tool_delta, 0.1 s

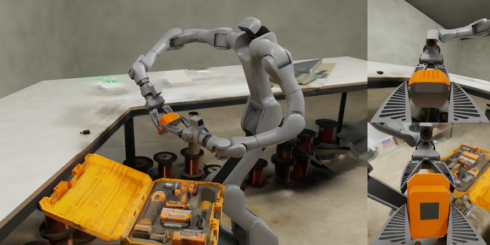R -81 686 1839, 49 74 -45, -78 14 -62, 97. L -56 655 1804, -68 -12 72, 73 -18 66, 100. Camera 1760, 0 34 94, 100 0 0

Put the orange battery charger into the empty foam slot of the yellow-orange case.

R500498500500501500523 L500500500500500500480
